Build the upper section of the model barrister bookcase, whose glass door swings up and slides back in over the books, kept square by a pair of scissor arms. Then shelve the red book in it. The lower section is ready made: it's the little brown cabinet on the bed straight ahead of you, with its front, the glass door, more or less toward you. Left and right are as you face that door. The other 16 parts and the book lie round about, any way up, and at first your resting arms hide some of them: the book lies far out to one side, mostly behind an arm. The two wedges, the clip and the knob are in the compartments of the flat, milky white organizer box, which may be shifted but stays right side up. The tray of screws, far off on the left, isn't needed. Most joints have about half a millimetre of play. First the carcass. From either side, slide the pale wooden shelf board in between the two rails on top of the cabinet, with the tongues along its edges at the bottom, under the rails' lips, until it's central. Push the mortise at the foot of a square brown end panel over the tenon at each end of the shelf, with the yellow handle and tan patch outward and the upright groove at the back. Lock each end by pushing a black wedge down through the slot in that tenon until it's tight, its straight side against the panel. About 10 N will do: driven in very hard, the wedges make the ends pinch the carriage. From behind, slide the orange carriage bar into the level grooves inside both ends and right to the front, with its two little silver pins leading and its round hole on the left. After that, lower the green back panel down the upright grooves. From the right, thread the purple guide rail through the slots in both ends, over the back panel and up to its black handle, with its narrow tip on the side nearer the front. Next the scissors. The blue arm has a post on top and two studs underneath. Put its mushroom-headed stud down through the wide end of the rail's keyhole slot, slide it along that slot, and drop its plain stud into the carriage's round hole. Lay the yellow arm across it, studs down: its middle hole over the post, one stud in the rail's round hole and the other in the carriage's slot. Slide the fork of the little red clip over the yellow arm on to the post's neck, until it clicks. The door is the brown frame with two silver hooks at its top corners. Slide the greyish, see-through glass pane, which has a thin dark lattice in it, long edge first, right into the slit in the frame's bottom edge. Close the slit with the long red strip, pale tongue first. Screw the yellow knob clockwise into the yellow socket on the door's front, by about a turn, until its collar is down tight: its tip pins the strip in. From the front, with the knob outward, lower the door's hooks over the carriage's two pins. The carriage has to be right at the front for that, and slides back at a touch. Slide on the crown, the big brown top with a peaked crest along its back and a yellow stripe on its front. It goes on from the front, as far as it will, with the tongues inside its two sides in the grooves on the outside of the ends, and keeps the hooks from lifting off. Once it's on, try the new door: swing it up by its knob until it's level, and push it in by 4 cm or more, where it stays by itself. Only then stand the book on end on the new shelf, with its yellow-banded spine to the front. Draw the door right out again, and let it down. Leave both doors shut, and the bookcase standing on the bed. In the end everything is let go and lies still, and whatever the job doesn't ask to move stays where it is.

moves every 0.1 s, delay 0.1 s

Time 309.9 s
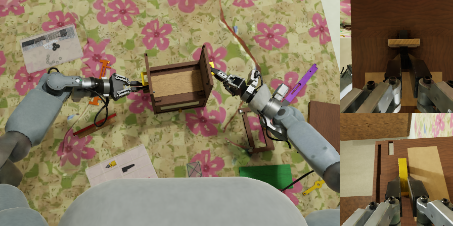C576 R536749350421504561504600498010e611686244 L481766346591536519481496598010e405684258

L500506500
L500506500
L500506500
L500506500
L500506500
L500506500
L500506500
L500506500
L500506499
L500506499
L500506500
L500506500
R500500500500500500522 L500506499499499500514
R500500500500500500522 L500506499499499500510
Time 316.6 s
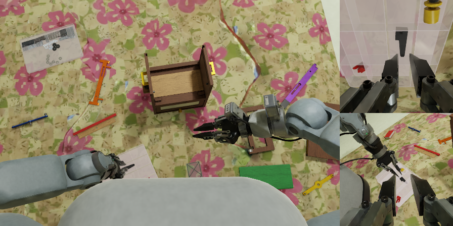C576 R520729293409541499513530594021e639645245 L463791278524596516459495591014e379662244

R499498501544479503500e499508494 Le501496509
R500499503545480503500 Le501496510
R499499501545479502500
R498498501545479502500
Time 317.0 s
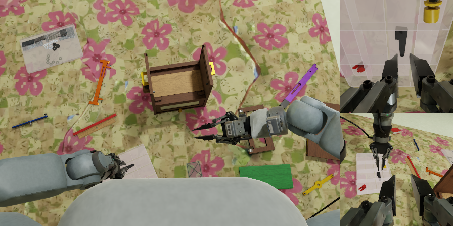C576 R520730292408539496481464591021e638647243 L463791278524596516459495591014e379662246

R497496501544479503500
R497496500525488503500
R497496501505498502500e499506495
hold
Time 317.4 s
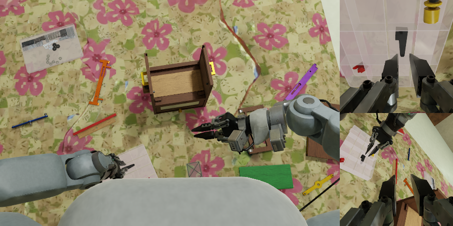C576 R520729292408537493466426558021e638648242 L463791278524596516459495591014e379661246

hold
hold
hold
L502508501
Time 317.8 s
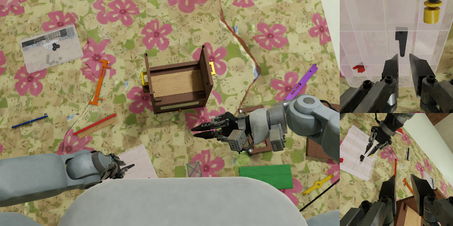C576 R519729292407537493466426559021e638649241 L463791278524596516459495591014e379662246

L505514502
L503513500
L501512499
L501512499e506504509
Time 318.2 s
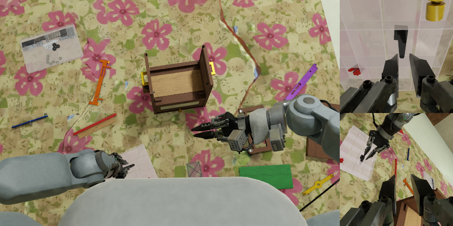C576 R519729292407537493466426559021e638649241 L464795280524596516459495591014e381664248

L502510499e506503510
L499508501
L499507501
L500507500
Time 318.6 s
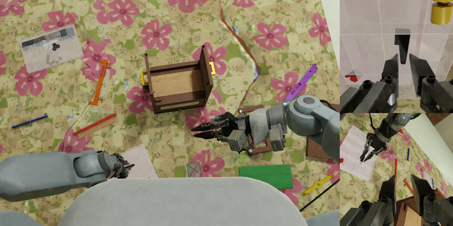C576 R519729292407537493466426559021e638649241 L465798280524596516459495591014e383666250

L501507499
L501507498
L500505498e503501506
L499502498e502499505
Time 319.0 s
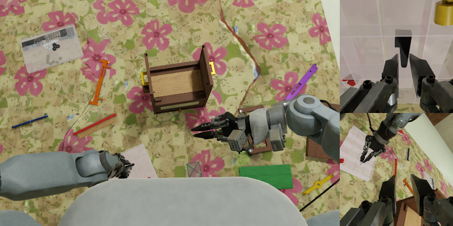C576 R519729292407537493466426559021e638649241 L466801280524596516459495591014e385667251

L499501498
L499501498
L499501498
L499501498
L499501499
L499501499
L499501498
L499501498
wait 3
L499501499499501500486
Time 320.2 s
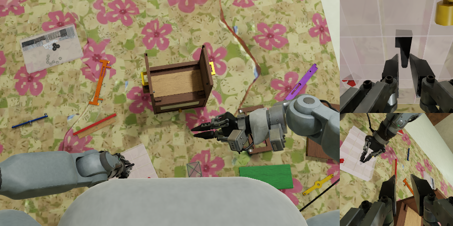C576 R519729292407537493466426559021e638649241 L466801280524596516459495591014e385667252

L499501499499501500486
L500501498500500500491
L500501498500500501491
L499501498500500501491
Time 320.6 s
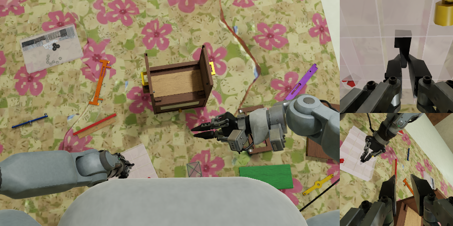C576 R519729292407537493466426559021e638650241 L466801280524596516459495591009e385667252

R489506499 L500490498
R479511499 L500479498
R485508498 L502473501499498499491
R497505499 L503473504498495498491
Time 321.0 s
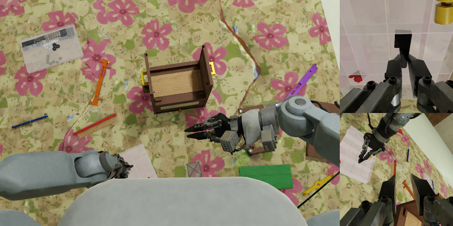C576 R514730292407537493466426558021e636653242 L465797278523596514459496591009e383665252

R502504501 L504475506495490498491
R502503501 L504476507493486499491e495489504
R502503501 L507475510493484499491e497490507
R502503501 L507476510492484499491
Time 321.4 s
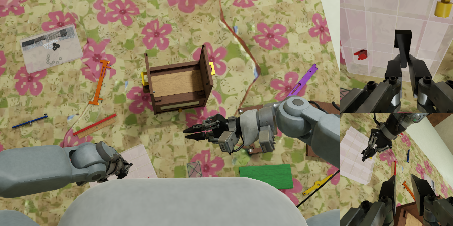C576 R514731292407537493466426558021e636653243 L465788279523597509444505583009e381661251

R502502500e501495505 L508476510492484499491
Re501495505 L508476513493484500491
R502500502 L509477511492484500491e501493511
R501499503 L510478511492484500491e503491516
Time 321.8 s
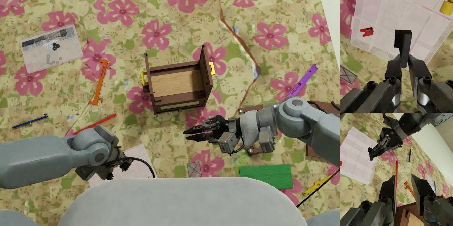C576 R514732291407537492466427559021e636652244 L467780281521598501426516565009e380659252

R501499503 L510478514493485501491
L511479512492484501491
L511478513493484501491
L511478514493484502491e506490520
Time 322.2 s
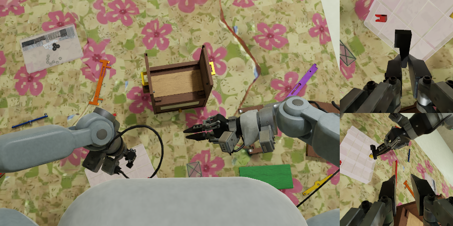C576 R514731291407537493466426559021e636652244 L469773283520598492412522543009e382658257

L512479513493484502491e508488524
L510480514493485503491
Re501495505 L508481512492485504491
Re501495506 L511480514492485504491
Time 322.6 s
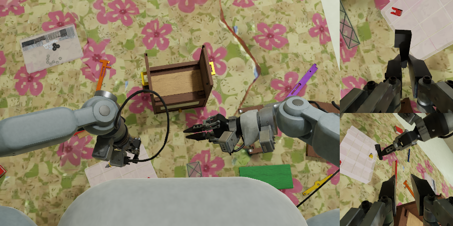C576 R514731292407537493466426559021e636652244 L472765285519597484404522518009e384655264

L512480515493484504491
L512481514493484504491
L512481513493484504491
L513481514493484505491
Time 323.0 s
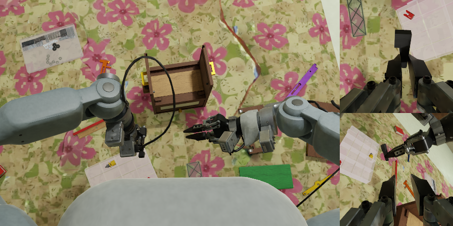C576 R514731292407537493466426559021e636651245 L476757287518595475402517492009e388655270

L513482513493484506491
L514482512493484506491
L514482512492485506491
L515482512492485506491e514490520
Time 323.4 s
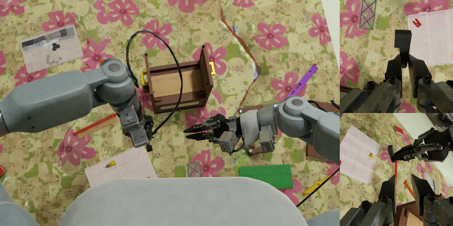C576 R514731292407537493466426559021e636651246 L481750289516593467406505468009e393655276

Re500496505 L516483512493484506491e515486522
Re501495505 L514485511494485507491
L508492506496492504491
L510493505496493504491
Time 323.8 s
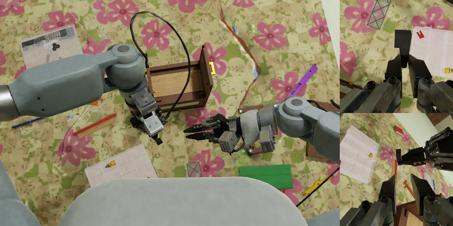C576 R514731292407537493466426559021e637650247 L487744291516590460414493449009e399652283

L511492504495490505491e512487515
L514490505496491504491e512483517
L503496506499495503491
L505498503499496502491
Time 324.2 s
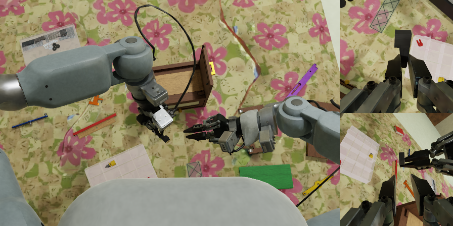C576 R514731292407537493466426559021e637649247 L491741291516588456421484440009e403648288

L507498501498495503491e508490509
L508497500498495503491e510487511
L505498503499496503491
Re500495505 L506499502498496502491
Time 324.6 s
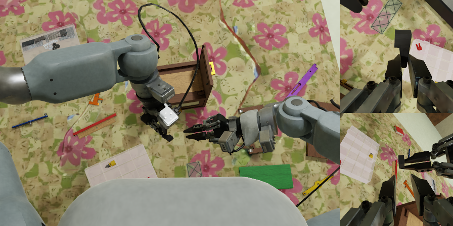C576 R514731292407537493466426559021e637649247 L494740291515588454427479435009e406646291

Re500495506 L507498501497495502491
L505498500498497502491e507489507
L503499500e504489506
L499499503
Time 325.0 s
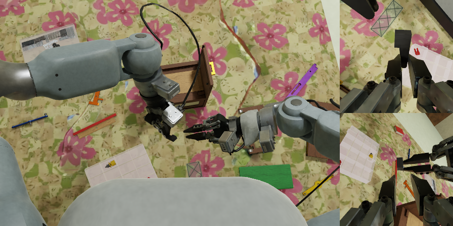C576 R514731292407537493466426559021e637648248 L496739290515586452430475433009e408644293

L500500502
L500499502
L500499502
L501499502
L500499502
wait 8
R492504499
R486508499501499501500
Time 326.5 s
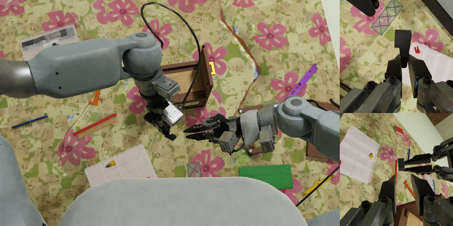C576 R514732292407537493466426559021e636649248 L496739291515586452430475433009e408643294

R484507497
R488507497
R490505498
R491504497
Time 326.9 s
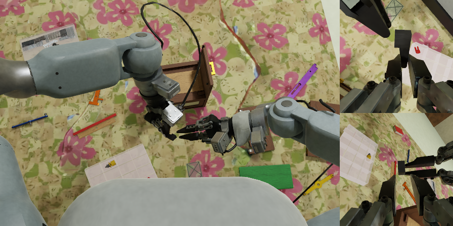C576 R509734292407536493466425558021e634652251 L496739291515586452430475433009e408643294

R493504498
R493505497
R493505497
R493504497
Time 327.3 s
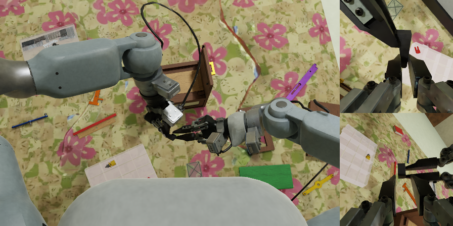C576 R506735292407536493466425558021e633654252 L496739291515586452430475433009e408643294

R495503498
R497502498e499498505
R499501498e500497505
R499500499500500500479
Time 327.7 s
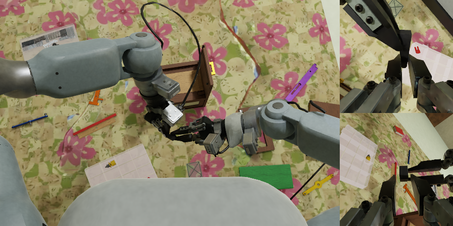C576 R505736291407536493466426558021e633655253 L496739291515586452430475433009e408643294

R499500500500500500479
R499500499500500500489
R499500498500499500491
R499500498500499500491
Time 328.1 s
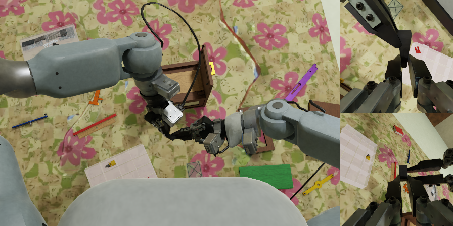C576 R505736291407536493467426558009e632654253 L496739291515587452430475433009e408643294

R499500498500500500491
hold
R499500498
R499500498
R499500498
R499500498
hold
hold
L501500500500500500514
L501500500500500500514
L501500500500500500511
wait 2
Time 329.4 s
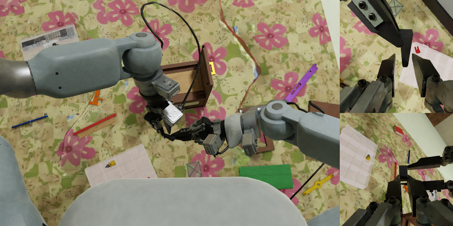C576 R504736291407536493467426558009e633654253 L496739291515587452430475433021e408643294

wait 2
R511499505497501498492 L498490506
R521499509495502496492 L495479511
R531501517494503494492 L493476516502498500500
R534503519493504494492 L493480515502496501500e494476502
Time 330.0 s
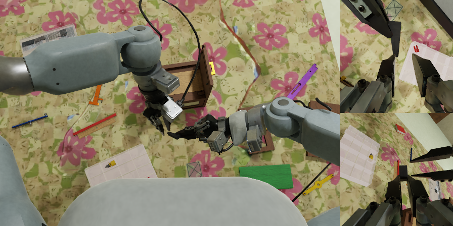C576 R509736293408539493465430563009e634652253 L495734294515587452431475432021e408640295

R532504520494504494492 L493483510501497502500e497476504
R531505520493504494492 L487491514503494504517
R531504522493505494492 L484497513503490505517
R533505523494505493492 L483500513503489505511
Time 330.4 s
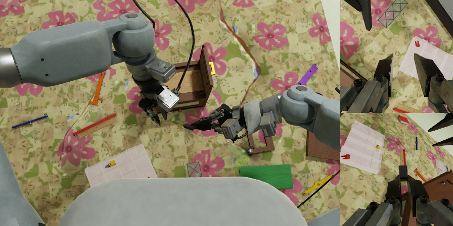C576 R521737300411545493464440572009e635647253 L492728299516589456438475426031e405633295

R532505524493505493492 L484503512503490505500e491487496
R531506526493505493492 L483507513503489505500e491487496
R531506526493505493492 L481508512503490505500
R528507527493505494492e497504505 L481509511503489504500
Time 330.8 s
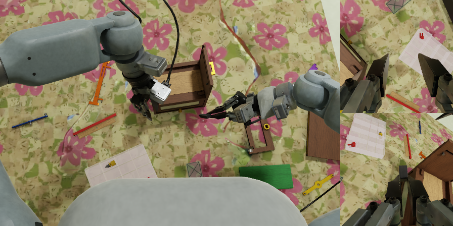C576 R532738309415552493464452580009e636645254 L486730304516591463452474416037e401629292

R527508529493506493491e496507506 L482510511504489504500
R526508529494506494492 L483511509503489504500
R524509529494506494492 L484513507502489504500
R523510533494506493492 L483514508503488503500
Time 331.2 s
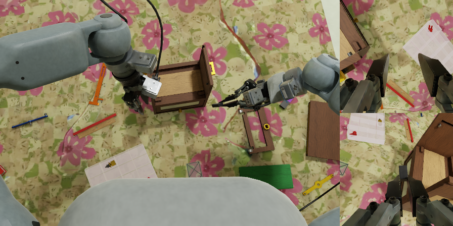C576 R542741319420559493466464587009e634646258 L479733309516594471468477408037e396629289

R520509533494506494492 L484513508503489503500e491497493
R517511534494506494492 L484512507502489503500e492496494
R514514535493506493492 L482513510503489503500
R511513535493506494492 L483513509503488502500
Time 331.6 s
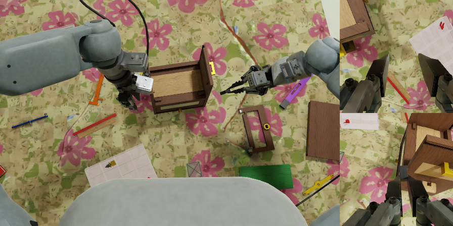C576 R548746331425566493470475592009e629649265 L474738313516596478485480403037e393629286

R505516534494507494492e479516523 L484514507503488502500
R499519533494507493492e476518523 L485514508503488502500e493500494
R493518530494507494492 L486514507502489502500e497491499
R486518523494507494492 L482514508503489502500
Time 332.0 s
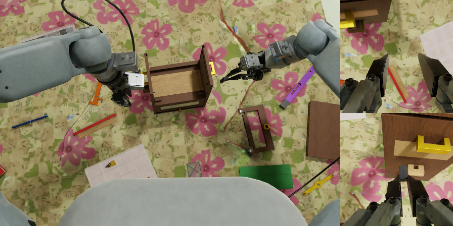C576 R548753344431572493477486596009e620655275 L469744317517597485504485401037e390630283

R480518518494507494492 L481515511504488502500
R475517513494506494492 L482515508503488502500e499490500
R487509509497503496492 L480517510503487502500e498493499
R498502506 L477520514505484502500
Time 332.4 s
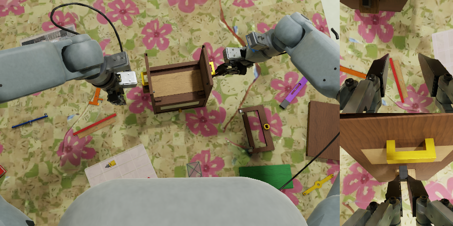C576 R539759350436577493484496599009e611659282 L463750321517598494522490403037e389628282

R505500504 L475522514505482501500
R502500502 L476524511504482500500e493510491
R502500502 L478523513505482500500e495508493
R502500501 L477524513505483500500
